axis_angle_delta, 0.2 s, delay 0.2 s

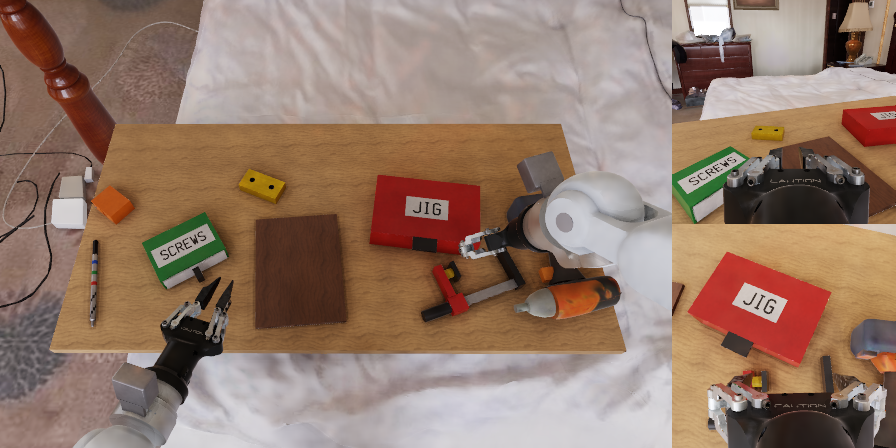R 559 -235 231, 34 15 -93, 35 -94 -2, 98. L 444 190 265, 93 -22 -30, -23 -97 0, 22. Camera 147 -7 987, 50 3 -87, 6 -100 -1

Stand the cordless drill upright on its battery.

right position: 1.9 -4.8 0.1; rotation: -0.16 0.61 -0.77 3.9; gripper: 9.8
left position: 3.1 -4.5 1.1; rotation: 0.32 0.57 -0.76 6.4; gripper: 2.0
